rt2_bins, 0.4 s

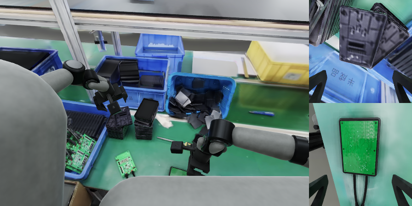R 293 -88 89, -16 19 -97, 94 -28 -21, 89. L 546 240 186, 18 -13 -98, -43 88 -19, 89. Base. Camera 62 60 694, 70 0 -71, 0 -100 0

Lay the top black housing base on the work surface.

0 129 134 121 125 117 130 2 131 125 125 134 120 98 2 128 128 128
